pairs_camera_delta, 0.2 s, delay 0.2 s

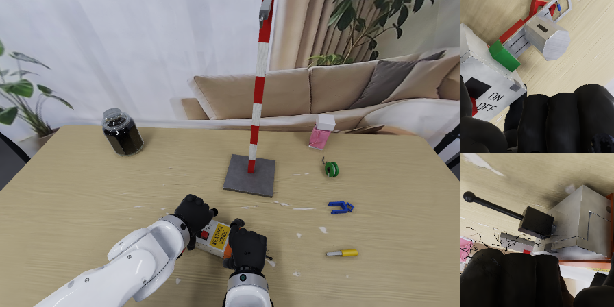R 34 251 572, -31 30 90, -39 82 -41, 76, tips -17 -87 213, -3 -195 208, -4 -128 129, 4 -129 100, 23 -132 101. L -93 204 600, 1 67 74, 31 -71 64, 55, tips -23 99 202, -12 185 193, -21 139 96, -6 135 87, 10 128 81. Camera 621, -1 -68 -74

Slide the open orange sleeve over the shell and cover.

R: position x=-6 y=+3 z=+1 rotation rx=-0.6 ry=-0.7 rz=-0.5 grip=-40 thumb thumb_x=-1 thumb_y=+0 thumb_z=+0 index index_x=-1 index_y=-1 index_z=+0 | L: position x=-5 y=+0 z=-1 rotation rx=-0.6 ry=+0.5 rz=+0.5 grip=+33 thumb thumb_x=-32 thumb_y=+2 thumb_z=-3 index index_x=-27 index_y=+31 index_z=+3
